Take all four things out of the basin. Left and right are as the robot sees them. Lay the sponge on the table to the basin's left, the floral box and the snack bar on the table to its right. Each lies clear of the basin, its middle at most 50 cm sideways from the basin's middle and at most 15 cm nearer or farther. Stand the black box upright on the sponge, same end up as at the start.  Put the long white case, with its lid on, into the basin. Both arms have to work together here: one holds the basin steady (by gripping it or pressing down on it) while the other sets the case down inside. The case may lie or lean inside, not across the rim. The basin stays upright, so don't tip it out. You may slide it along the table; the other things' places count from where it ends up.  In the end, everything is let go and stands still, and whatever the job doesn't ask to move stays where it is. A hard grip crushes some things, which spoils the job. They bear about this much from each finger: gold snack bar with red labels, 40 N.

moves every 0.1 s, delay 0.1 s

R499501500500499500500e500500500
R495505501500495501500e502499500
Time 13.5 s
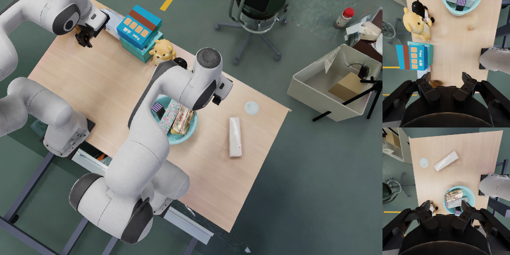C576 R513784353500600502448502415085e452702250 L407784415502600501447502415085e344702312

R490510501499489502500e504499500
R483518502498482503500e507498501
R475526502498476505500e510497501
R468533502497470506500e512496502
R463537501498466507500e513496503
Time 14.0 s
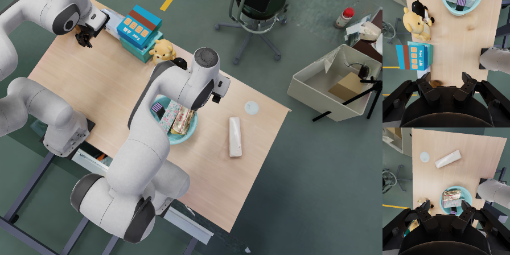C576 R509787353498600500464499407085e454701250 L407784415502600501447502415085e344702312

R460541500498462508500e514496504
R458543497498459509500e515495504
R456544494499456509500e515495505
R456544491499455510500e515495506
R455543488499455511500e515495506
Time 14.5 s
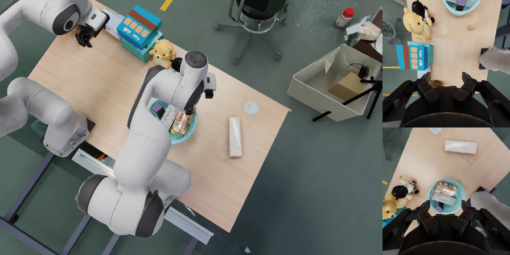C576 R495801352490599492513494401085e459700251 L407784415502600501447502415085e344702312

R456542485499456511500e515495507
R458541483500457511500e514496508
R461539481500459511500e513496508
R464536480500461511500e512496507
R468532480501465510500e510497507
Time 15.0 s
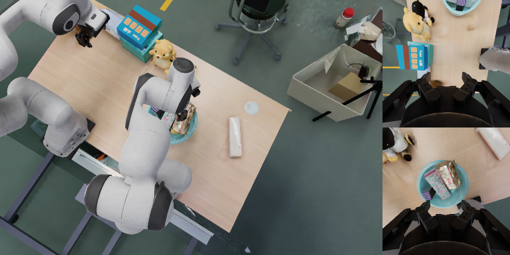C576 R480815346484597483563497423085e464698253 L407784415502600501447502415085e344702312

R472528481501469510500e509497507
R477523483501474509500e507498506
R482518486501479507500e506498505
R487513491501486505500e504499504
R491509495501492503500e503499503
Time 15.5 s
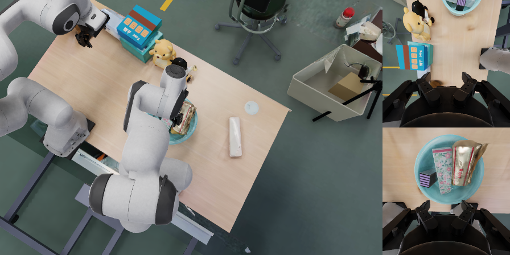C576 R472823339481595476586504450085e467698255 L407784415502600501447502415085e344702312

R494507498501496502500
R495505499501498502500
R496505499
R496505499
R496505499
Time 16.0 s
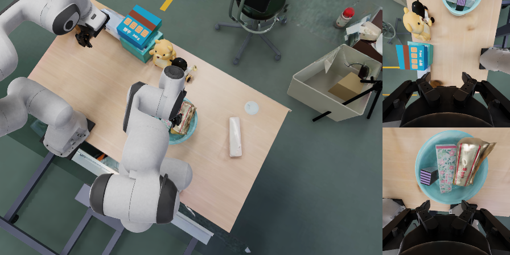C576 R471823338481595475588505454085e467697255 L407784415502600501447502415085e344702312

R496504499
R497503499
hold
hold
hold
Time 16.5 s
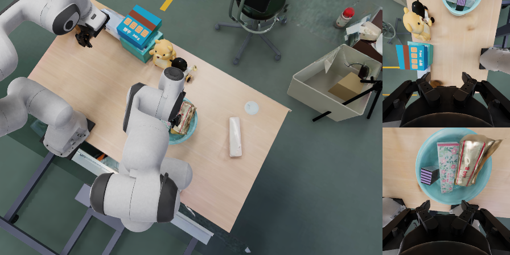C576 R470825338480595475589507454085e467697256 L407784415502600501447502415085e344702312

hold
R500505501500500500485
R500511501500500500485
R500525501500500500488
R500538500
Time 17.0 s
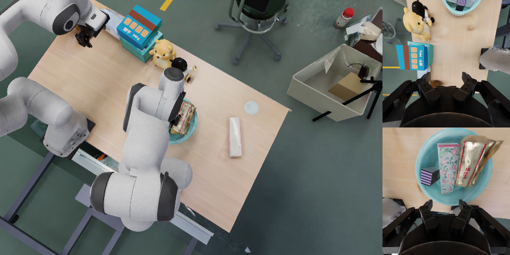C576 R470826339480595477589507454071e468697258 L407784415502600501447502415085e344702312

R500537500
R499542499
R498544500
R498542500
R498538498
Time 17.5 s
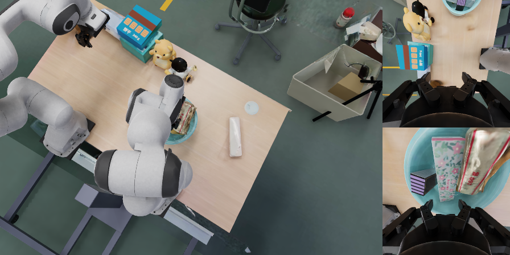C576 R470840339481596478589507454070e470694272 L407784415502600501447502415085e344702312

R498534497
R498526497
R499519498
R499511499499500500460
R499505501499500501460
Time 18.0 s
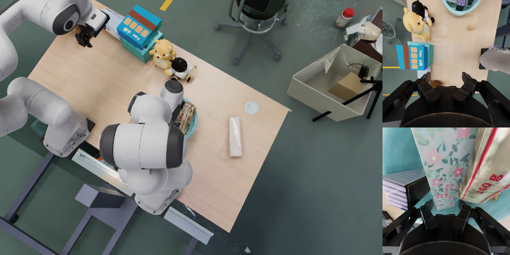C576 R469850337481595476589506454068e472694287 L407784415502600501447502415085e344702312

R499501503500500501460
R499500504500500501460
R500500504500500500460
R499500503500500500460
R499500503500500500460
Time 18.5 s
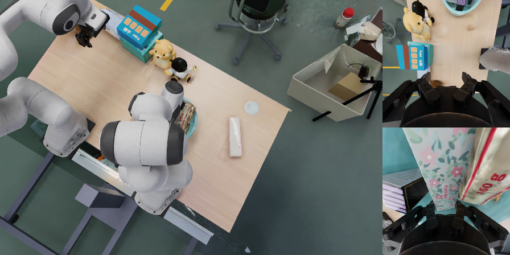C576 R469851336480595476588506453049e472694289 L407784415502600501447502415085e344702312

R499500503500500500460
R499500503
R499500503
R499500503
R499500503
R500497501
R500493498
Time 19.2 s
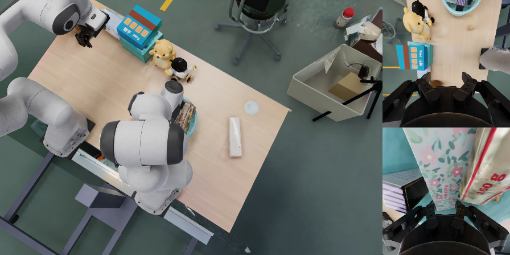C576 R469851337480595476588507454049e472694289 L407784415502600501447502415085e344702312

R501485495498500500490
R501478494
R501460494
R502445495
R504436496502501499490
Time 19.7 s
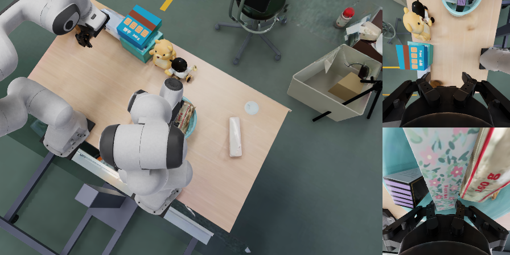C576 R468847337479594473589507455049e471694284 L407784415502600501447502415085e344702312

R506432496503501498490
R507444494503502497490
R508457492502502497490
R509474490501502496490
R509486489500502496490e487509470
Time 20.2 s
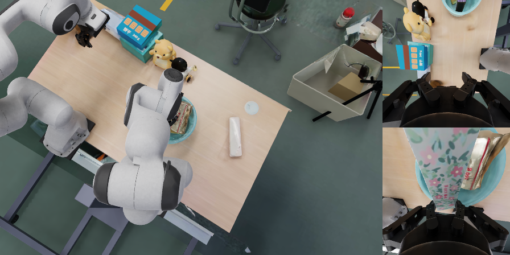C576 R467829339477594476589510455049e469695262 L407784415502600501447502415085e344702312

R509493489499502496490
R509496488498501496490
R508496488498501496490
R507496489499501497490
R507496491500501497490
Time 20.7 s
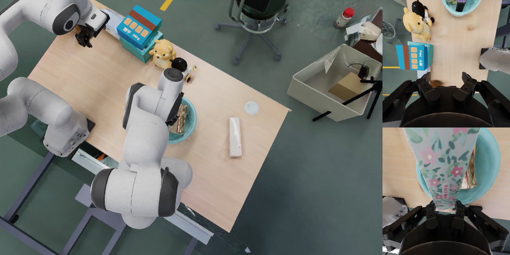C576 R468827338478594476589509455049e468696258 L407784415502600501447502415085e344702312

R505497493
R503498496
R501499498
hold
hold
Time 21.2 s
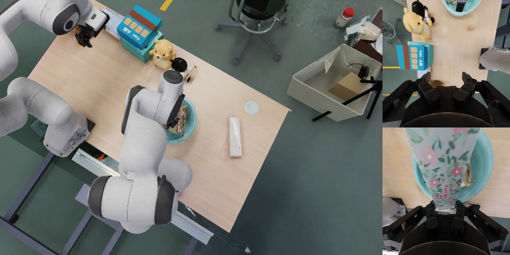C576 R469826336480595476588507454049e466698254 L407784415502600501447502415085e344702312

hold
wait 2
R504497499498499500490
R509494497497498500490
R521488493495496500490
R532481490494494500490
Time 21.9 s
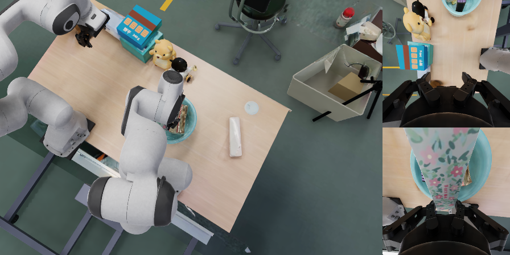C576 R470826335482595474589505455049e466698254 L407784415502600501447502415085e344702312

R531481492495494501490
R536484490495493501490
R539488488495492501490
R543492485494491502490
R531495490495493503490
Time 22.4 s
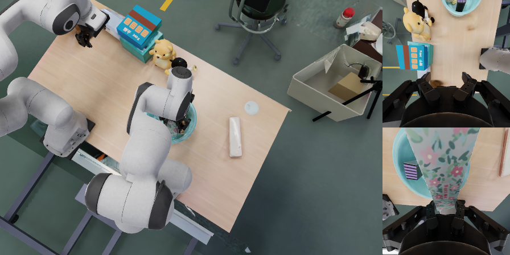C576 R483821330487593465592498461049e464698254 L407784415502600501447502415085e344702312

R532497490495493503490
R535500489493492503490
R542501486492491502490
R533502491493493503490
R534506491493493503490
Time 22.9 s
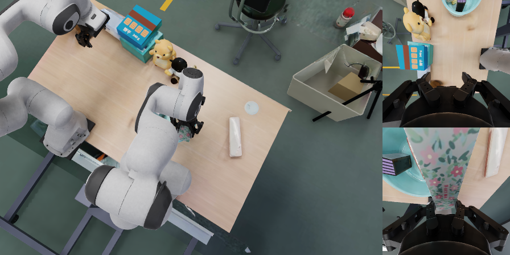C576 R497820324492591459595494468049e464697257 L407784415502600501447502415085e344702312

R536509490492492503490
R542513487491490503490
R532511491493493503490
R531518493493493503490
R533525494493492503490
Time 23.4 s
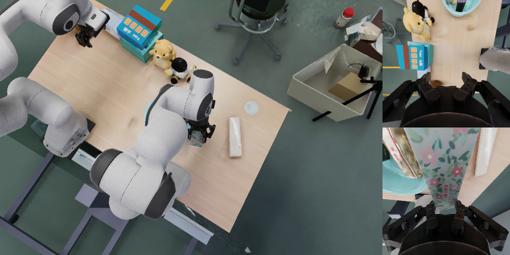C576 R509822318496586450597491476049e467695265 L407784415502600501447502415085e344702312

R537531492493490503490
R529527495494493503490
R527531495494493503490
R528536496494493503490
R531541495494492503490
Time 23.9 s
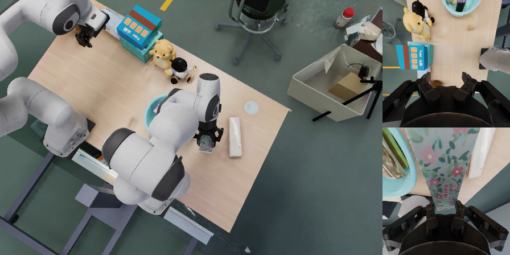C576 R519829314501582443598488485049e473694277 L407784415502600501447502415085e344702312

R524534496495494503490
R520538498495495504490
R516538500497496503490
R515539501497497503490
R513537500498498502490
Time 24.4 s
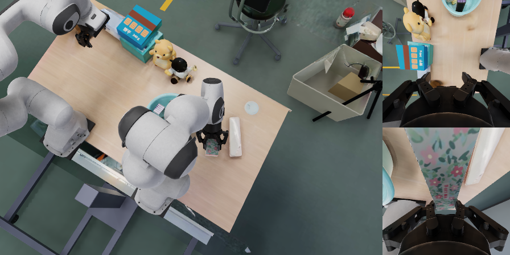C576 R525840313505579439599488492049e481695291 L407784415502600501447502415085e344702312

R511530500
R509526501
R507523502
R506521502
R506520501
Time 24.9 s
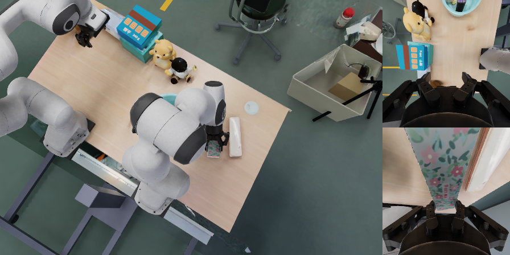C576 R527848312505578438599489494049e487697300 L407784415502600501447502415085e344702312

R505519501
R505517500
R504517500
R504517500
R504515500
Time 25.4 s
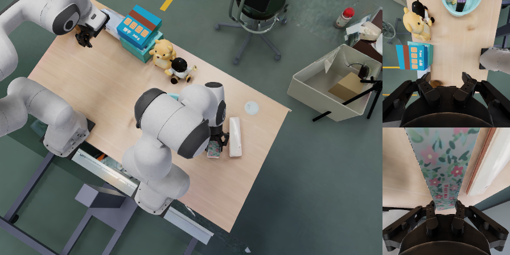C576 R527851313505578438599489494049e489699304 L407784415502600501447502415085e344702312

R504513500500500501524
R504511500500500501524
R505509500500500501524
R504508500500500500517
R504509499500500501508
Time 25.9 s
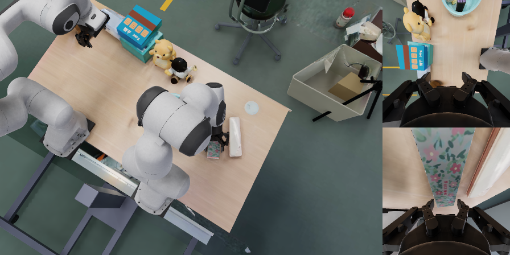C576 R527853313505578438599489494068e490700306 L407784415502600501447502415085e344702312

R503508499
R502507499
R501504500
hold
hold
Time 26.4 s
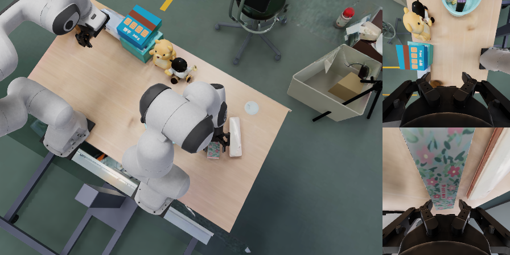C576 R528855313504578438599489493072e492701308 L407784415502600501447502415085e344702312

hold
R499498500
R499498500
R499498500
R499498500
R499498500
R499498500
R499498500
R499498500
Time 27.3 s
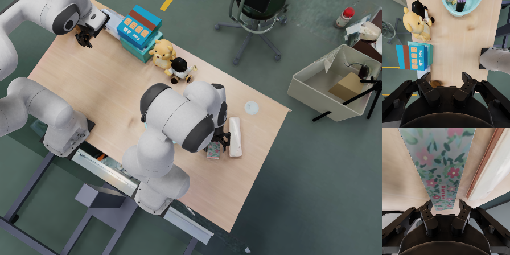C576 R528855313504578438599490494072e492701308 L407784415502600501447502415085e344702312

R499498500
R499498500
hold
R498499499
R498499498
R498500498
hold
